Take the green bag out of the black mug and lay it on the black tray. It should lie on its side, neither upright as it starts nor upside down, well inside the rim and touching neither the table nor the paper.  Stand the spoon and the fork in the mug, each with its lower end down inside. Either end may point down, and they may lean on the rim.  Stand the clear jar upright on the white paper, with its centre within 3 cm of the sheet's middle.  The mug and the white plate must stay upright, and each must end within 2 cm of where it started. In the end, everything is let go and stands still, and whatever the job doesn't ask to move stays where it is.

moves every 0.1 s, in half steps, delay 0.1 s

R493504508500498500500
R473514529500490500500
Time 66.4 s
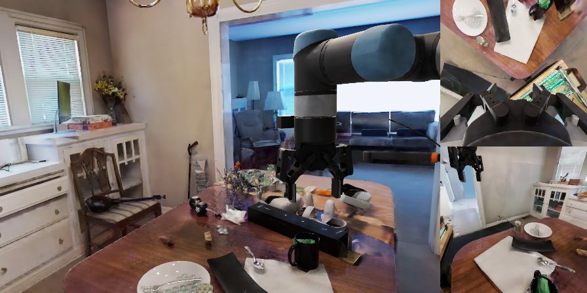C510 R541556383501600496599500517085

R442534557502478501500
R404560589502464501500
R366594614502450501500
R333630628504438502500
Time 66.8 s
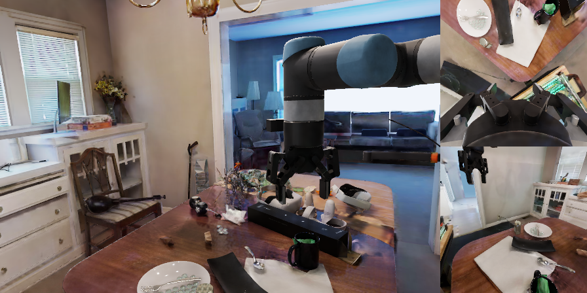C510 R535559389501600497597500525085

R361612602502448501500
R345640598504444502500
R332668589504440502500
R365640566502452501500
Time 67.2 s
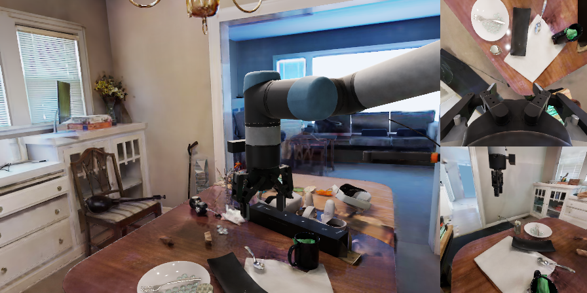C510 R516574403501600498589500546085

R353666557502448501500
R352682543502446501500
R353694532502446501500
R367686519502450501500
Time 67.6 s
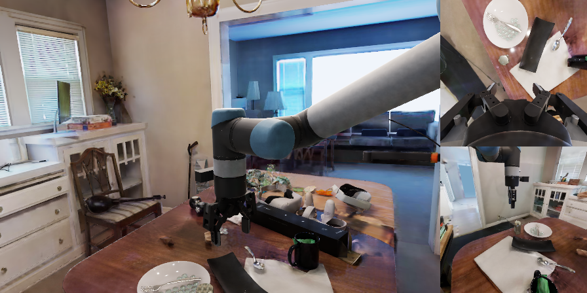C510 R499593411500600499576500565085

R398652508502460501500
R434606501502474501500
R461564497500484500500
R481534497500492500500
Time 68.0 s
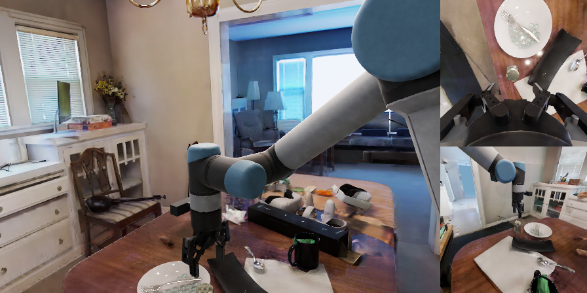C510 R485611413500600500564500577085

R490518497
R496510498
R496506498
R499504497
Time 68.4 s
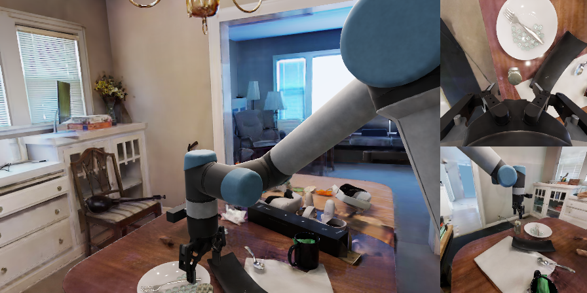C510 R483614413500600500562500578085

hold
hold
hold
hold
R502512501500500500479
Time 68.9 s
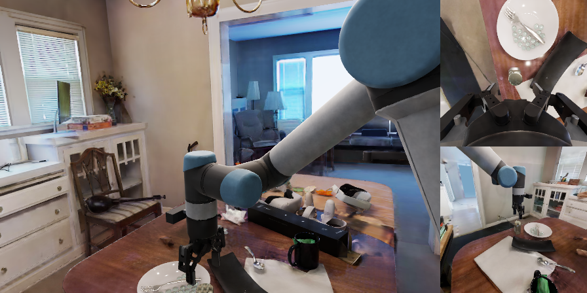C510 R483615413500600500562500578085

R502524501500500500479
R501534503500500500479
R501542503
R502548501500500500487
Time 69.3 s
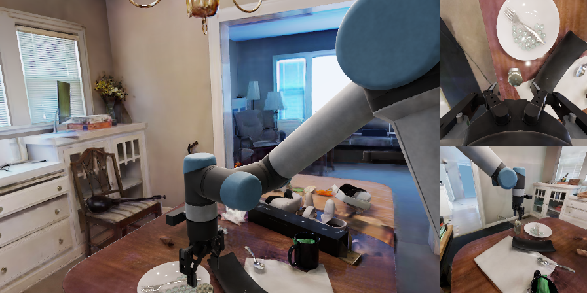C510 R483617413500600500562500579070

R502550501
R504552502
R504552502
R504544502
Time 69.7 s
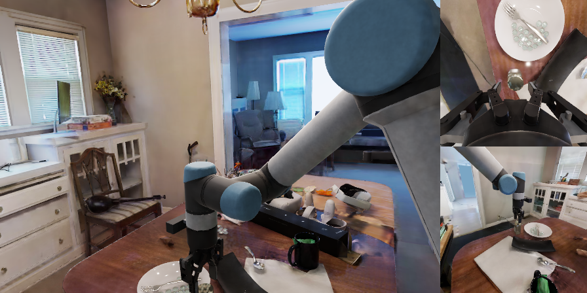C510 R483622413499600500562500579064

R504534502
R504522502498500499460
R504514500498500499460
R504508500498500499460
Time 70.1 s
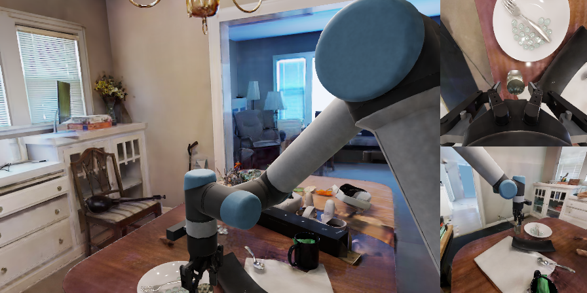C510 R483626414499600500562500579064

R504506500
R504504502500502500460
R504504502500502500460
R506482501500500500460
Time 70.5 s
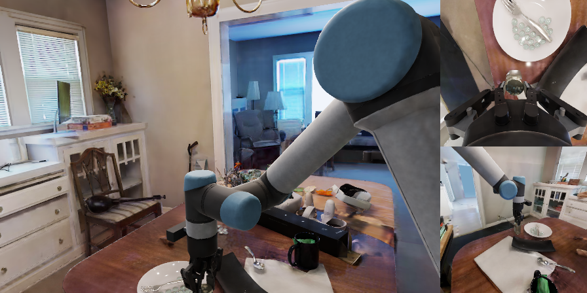C510 R483627414500600500561500579041

R510460503500498500460
R538440514499486497490
R565422526500474500490
R593412539500462500490
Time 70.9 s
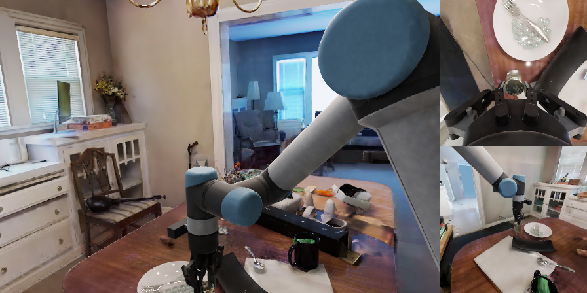C510 R484624414500600500560500580041

R613406547500452500490
R619406549500450500490
R620408547500450500490
R607420542500456500490
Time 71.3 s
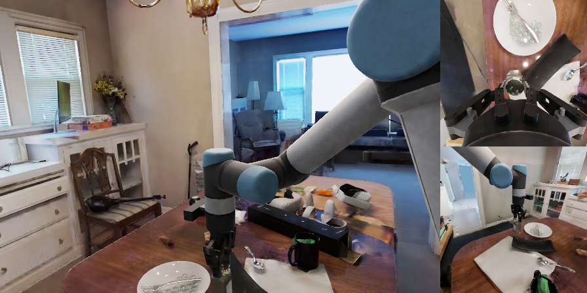C510 R496613419500600500545500590041

R593432534500462500490
R566452524500474500490
R543468514500484500490
R526482507500492500490
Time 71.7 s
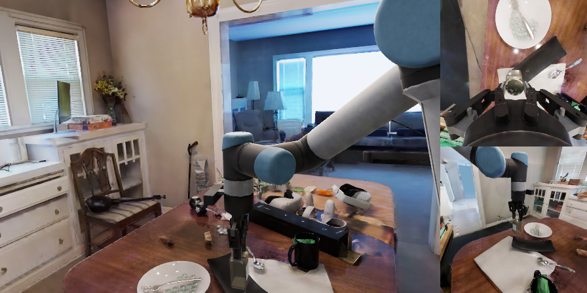C510 R507605424500600500529500596041

R514490503
R508494502
R504494500
R504496500
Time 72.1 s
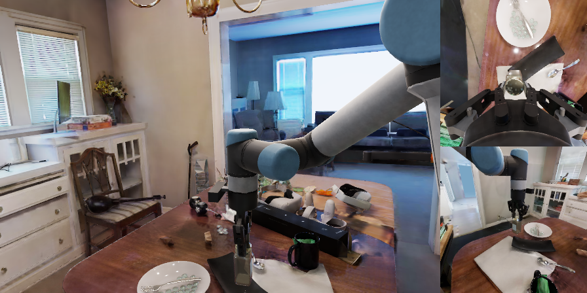C510 R509604425500600500527500596041

hold
hold
hold
hold
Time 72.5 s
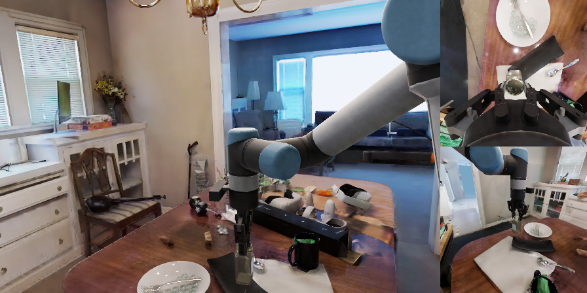C510 R510603425500600500527500596041

hold
R506506506500496500490
R526520519500490500490
R558540536500482500490
R592562552500472500490
R623578562500464500490
R643588564500460500490
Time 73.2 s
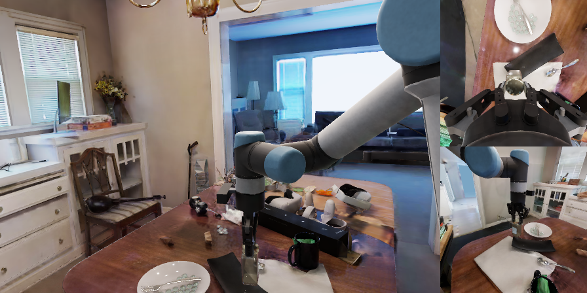C510 R515607428500600500520500598041

R649590557500458500490
R638580547500462500490
R610564532500470500490
R575544520500480500490
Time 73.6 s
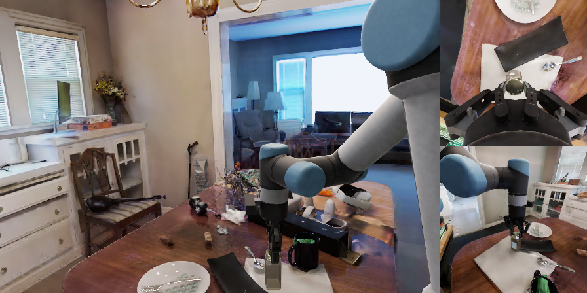C510 R532617435500600500504500600041

R544528510500488500490
R522516505500494500490
R510510503
R504506502
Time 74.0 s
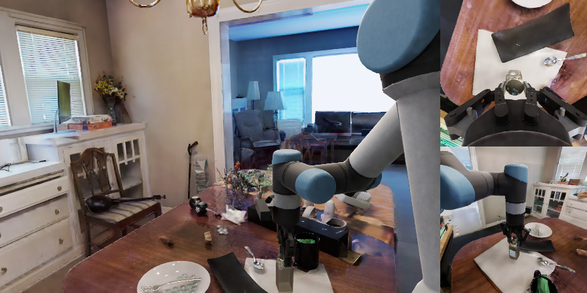C510 R539620437500600500498500600041

R502504501
hold
hold
hold
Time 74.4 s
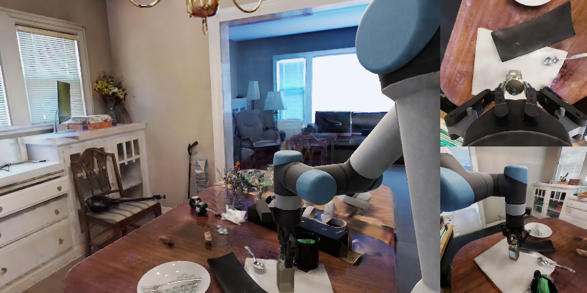C510 R540621437500600500497500600041

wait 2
R497508501
R499516502
R499524502
R498530499
R498528499
R498524499
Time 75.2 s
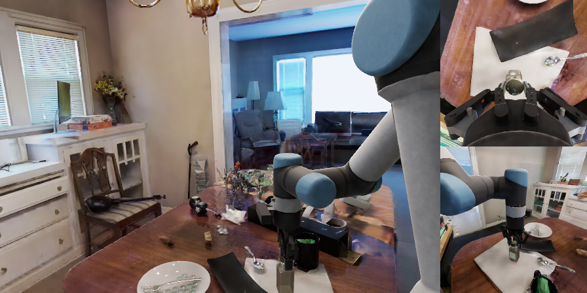C510 R540624437500600500497500600041

R498516499
R499510497
R499506497500498500523
R499502497500498500523
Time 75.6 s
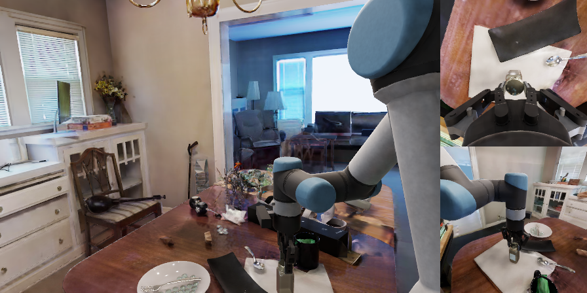C510 R540626437500600500497500600041

R499502497500498500523
R499500497500500500523
R500500500500500500523
R500500500500500500509
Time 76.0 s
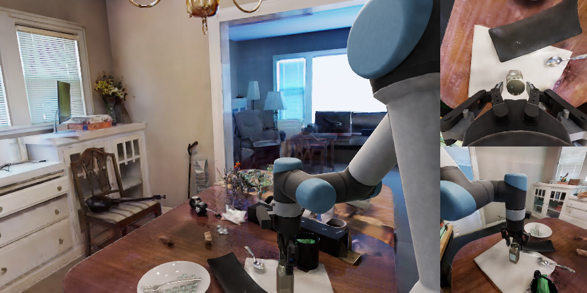C510 R540626437500600500497500600059

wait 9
R500472500
R500446500
R511410517499494506500
R524382536497488510500
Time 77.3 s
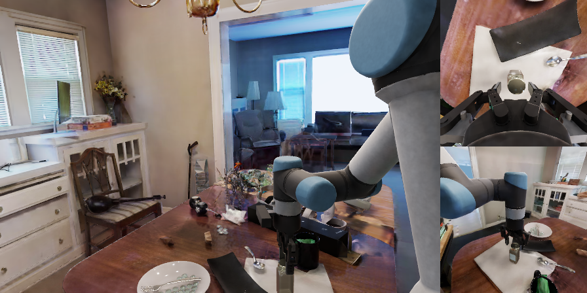C510 R540624437500600500497500600064

R543376564496478520500
R558378586494470528500
R562396588493470530508
R561412585494470528508
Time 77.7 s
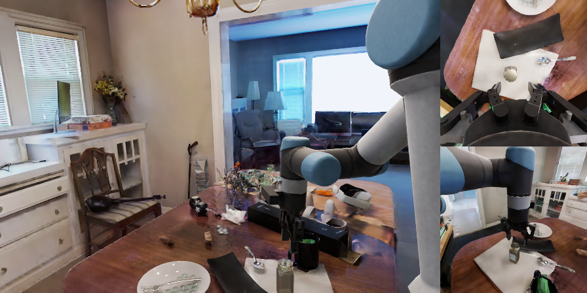C510 R544611443493600497489502599064

R545436563496478520508
R530458541499486515508
R516474525500492509500
R509484514
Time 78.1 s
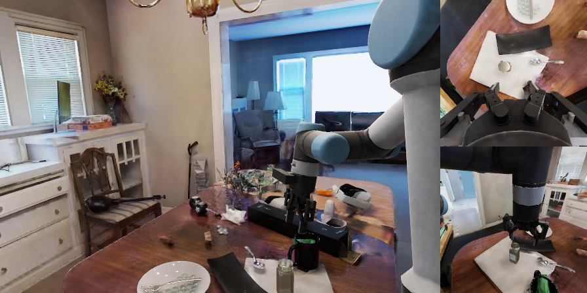C510 R550603451484599493478503598072

R505490507
R502492505
R503494504
R501496503
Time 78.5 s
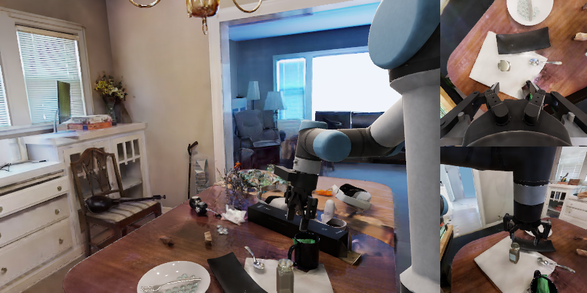C510 R550602452483598493477503597072

hold
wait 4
R503504506
R514514528495492504500
R530530557492484511500
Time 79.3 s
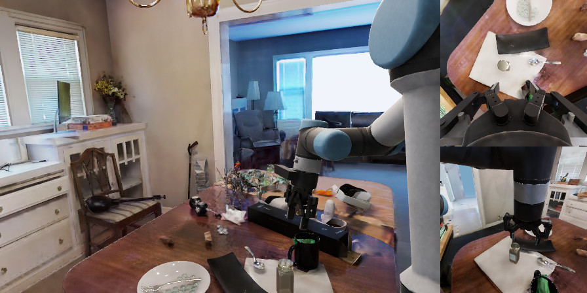C510 R551601453482598493477502597072

R552548589490474519500
R572564614488466527500
R588578627489464533500
R595584627492464536500
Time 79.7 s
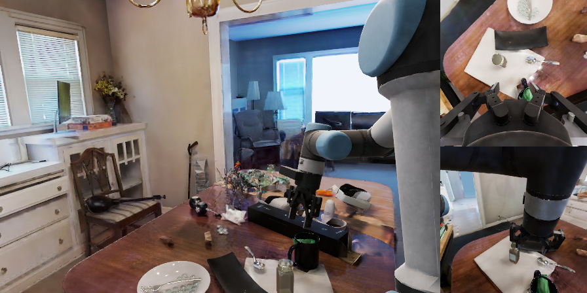C510 R556606462477597488468504595072

R593580614493468535500
R578566587495476529500
R554548556498484520500
R533532531498490512500
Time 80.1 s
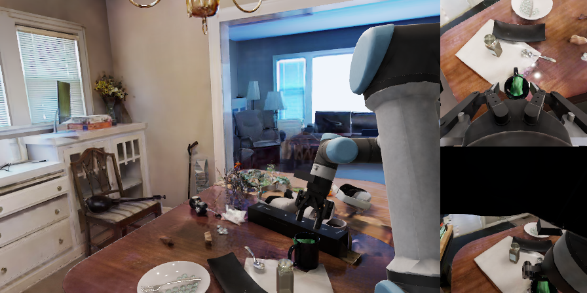C510 R566614476466592481455501589072

R517520516499494506500
R508512507
R504508502
R502506501
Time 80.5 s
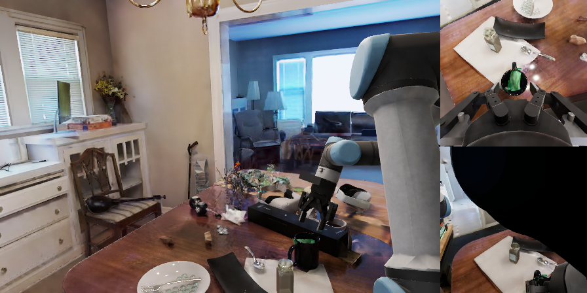C510 R569617479463591480452500588072

R500506500
R500504500
hold
hold
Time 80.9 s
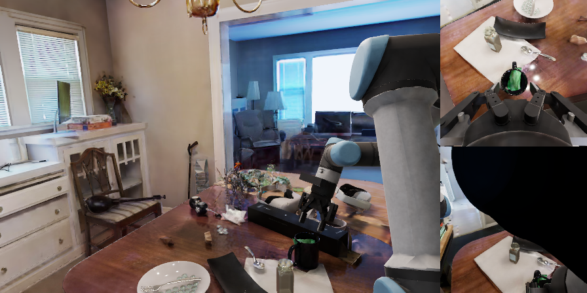C510 R569617479463591480452500588072

hold
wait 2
R496504498500500500460
R493510496500500500460
R489516494500500500460
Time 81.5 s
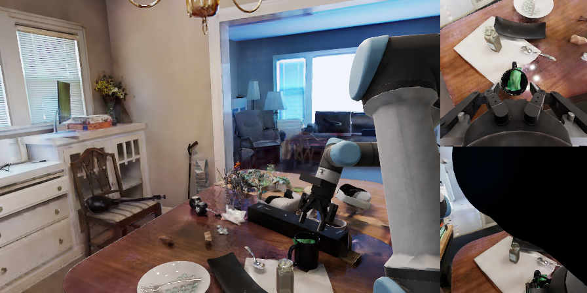C510 R569618479463591480452500588072

R486522492
R485526490500500500462
R483528489500500500476
R483530489500500500490
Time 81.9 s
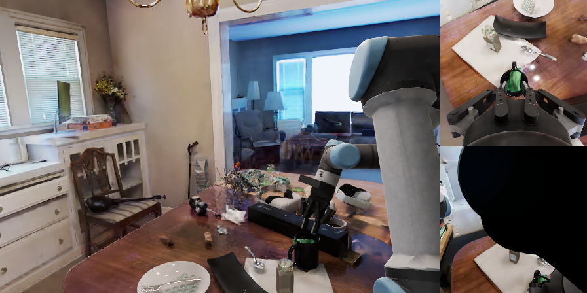C510 R568619479463591480452500588034

R483530489500500500493
R483530489
R485530490
R487524491
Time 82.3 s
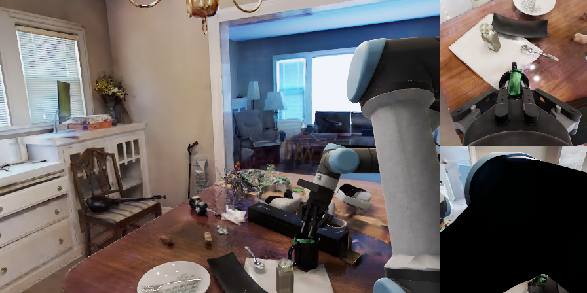C510 R567623478463591480452500588025

R487524491
R489522492
R488520493
R488520493
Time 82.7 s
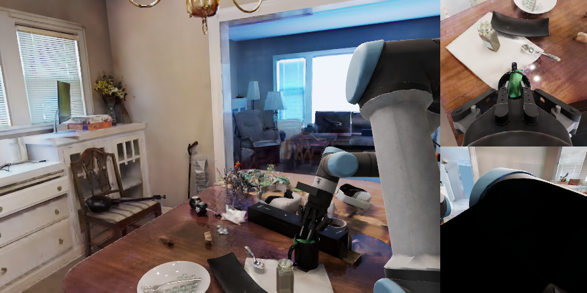C510 R566625477463591480452500588025

R489520492
R489520492
R490518493
R490516493
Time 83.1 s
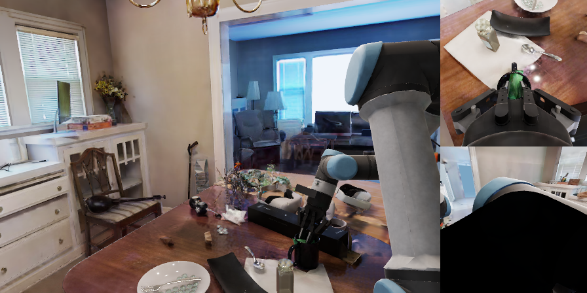C510 R565627477463591480452500588025

R490514493
R492514493
R492514493
R492512493
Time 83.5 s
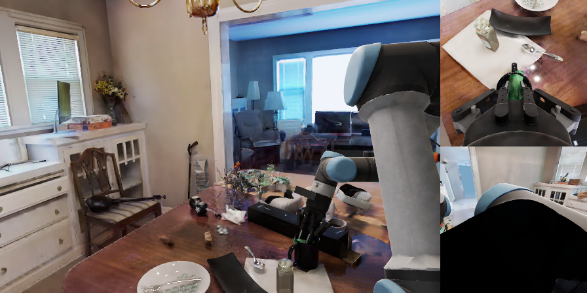C510 R565628477463591480452500588025

R492512493
R492510493
R492510493
R492510493
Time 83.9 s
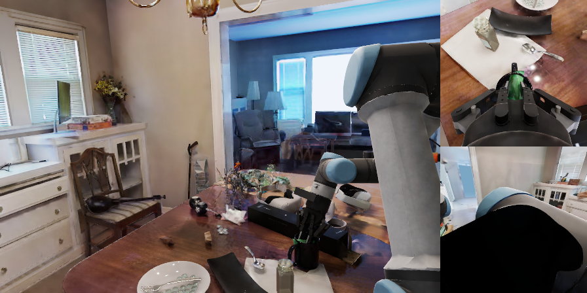C510 R564629476463591480452500588025

R492510493
R492510493
R492512493
R492512493
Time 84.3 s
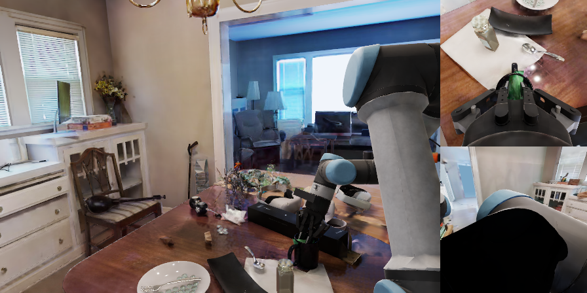C510 R564630476463591480453500588025

R492512493
R500500500
hold
hold
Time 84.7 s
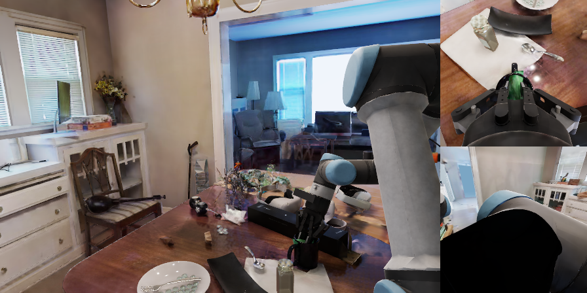C510 R564630476463591481453499588025

hold
hold
hold
hold
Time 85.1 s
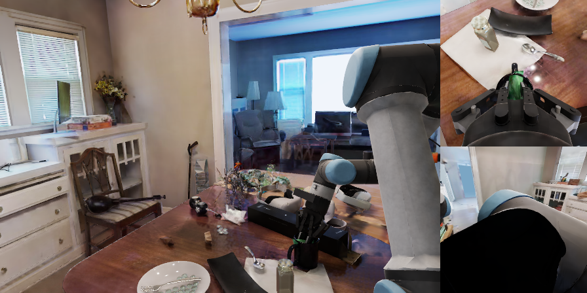C510 R564630476463591480452500588025

R500504500500500500495
R500506500500500500495
R500508500500500500495
R500510500
R500510500
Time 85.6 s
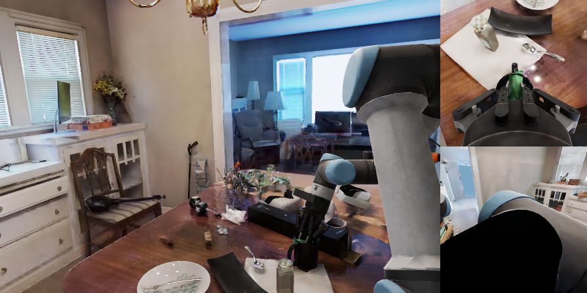C510 R564631476463591480452500588021

R500506500
R500504500
hold
R498502499500500500480
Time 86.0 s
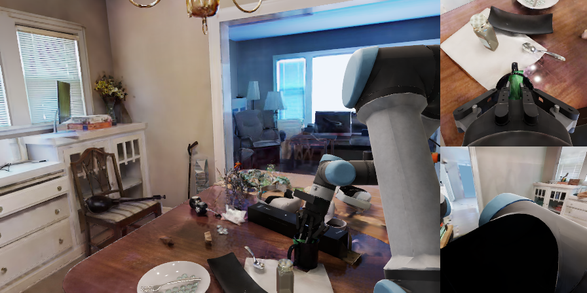C510 R564631476463591480452500588020

R498502499500500500480
R498502499500500500480
hold
R500474500500500500485
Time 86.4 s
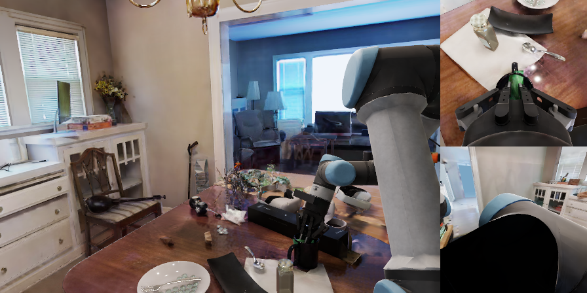C510 R564631476463591480452500588015

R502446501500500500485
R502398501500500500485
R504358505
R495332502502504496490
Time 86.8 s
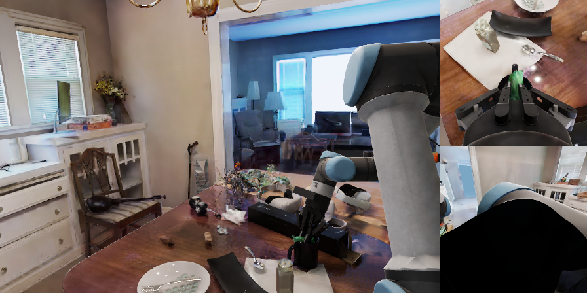C510 R564626476463590479452501588015

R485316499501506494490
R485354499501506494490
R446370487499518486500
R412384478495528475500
